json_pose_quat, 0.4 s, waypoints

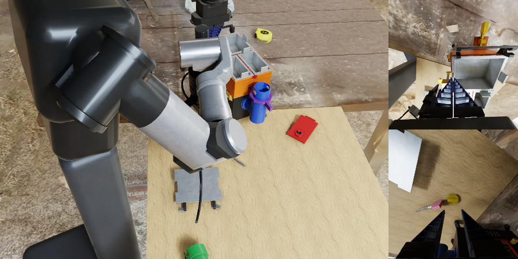R 293 -31 69, 0 1 -100, -9 100 1, 43. L 406 154 218, -2 -2 -100, 100 -7 -2, 4. Camera -108 -718 895, 32 61 -73, 89 -46 0
{"right": {"position": [0.293, -0.031, 0.069], "rotation": [0.001, 0.046, -0.999, -0.004], "gripper": 0.043}, "left": {"position": [0.406, 0.154, 0.218], "rotation": [0.002, -0.730, -0.683, 0.014], "gripper": 0.004}}

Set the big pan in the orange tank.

{"right": {"rotation": [0.000, 0.046, -0.999, -0.005]}, "left": {"position": [0.406, 0.154, 0.217], "rotation": [0.001, -0.730, -0.683, 0.012], "gripper": 0.000}}
